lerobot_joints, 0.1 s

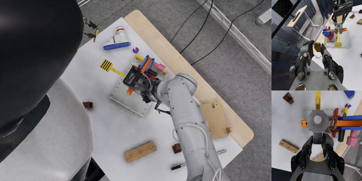R joints -24 -59 -2 -85 -49 -43 35, 342 -11 141, -13 46 -88, 95 30 2, 28. L joints -25 -50 102 -118 9 44 71, 313 231 296, 65 -70 -30, -74 -48 -48, 21. Camera 142 -192 1115, 17 20 -96, 76 -65 0
{"right_j1.pos": -24.2, "right_j2.pos": -58.9, "right_j3.pos": -1.7, "right_j4.pos": -85.2, "right_j5.pos": -48.9, "right_j6.pos": -43.2, "right_j7.pos": 35.0, "right_grip.pos": 23, "left_j1.pos": -25.1, "left_j2.pos": -49.5, "left_j3.pos": 102.1, "left_j4.pos": -117.7, "left_j5.pos": 9.0, "left_j6.pos": 44.0, "left_j7.pos": 71.0, "left_grip.pos": 17}

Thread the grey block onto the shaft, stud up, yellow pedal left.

{"right_j1.pos": -24.1, "right_j2.pos": -58.9, "right_j3.pos": -1.5, "right_j4.pos": -85.2, "right_j5.pos": -48.9, "right_j6.pos": -42.8, "right_j7.pos": 35.2, "right_grip.pos": 0, "left_j1.pos": -22.4, "left_j2.pos": -52.7, "left_j3.pos": 100.5, "left_j4.pos": -115.0, "left_j5.pos": 20.6, "left_j6.pos": 55.2, "left_j7.pos": 68.9, "left_grip.pos": 0}
